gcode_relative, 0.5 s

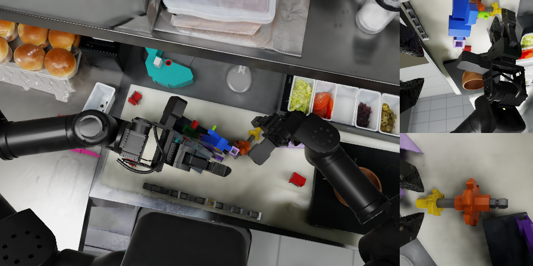R 467 -146 42, 18 19 -96, 47 84 26, 34. L 270 -46 275, 1 -82 -57, -18 -56 81, 35. Camera 153 -9 1110, 23 6 -97, 23 -97 0

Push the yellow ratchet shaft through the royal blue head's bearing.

T1 G91 G1 X1.8 Y1.2 Z-6.0 A-0.1 B0.0 C-0.3 S5.1
T2 G91 G1 X0.0 Y0.0 Z0.0 A0.0 B0.0 C0.0 S34.7
